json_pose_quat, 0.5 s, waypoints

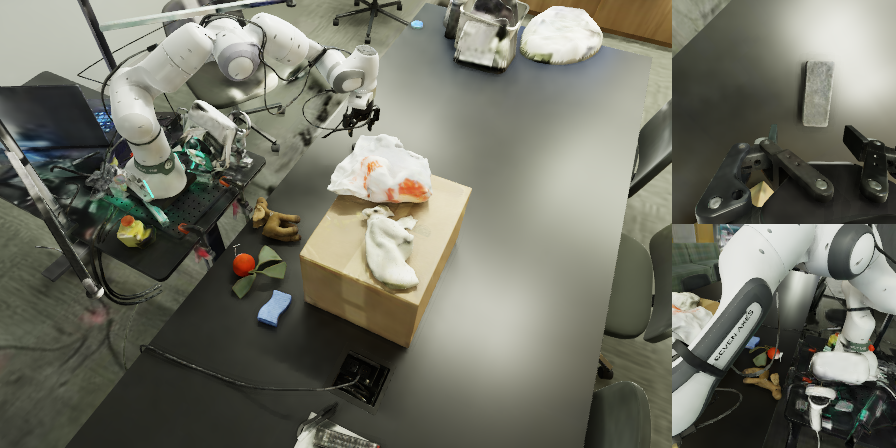R 439 582 155, -2 -2 -100, 56 83 -3, 78. Camera 1049 -654 1341, -31 53 -79, 86 50 0
{"arm": {"position": [0.439, 0.582, 0.155], "rotation": [0.005, -0.294, -0.956, 0.012], "gripper": 0.078}}

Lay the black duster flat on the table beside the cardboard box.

{"arm": {"position": [0.443, 0.619, 0.075], "rotation": [0.000, -0.298, -0.955, 0.000]}}
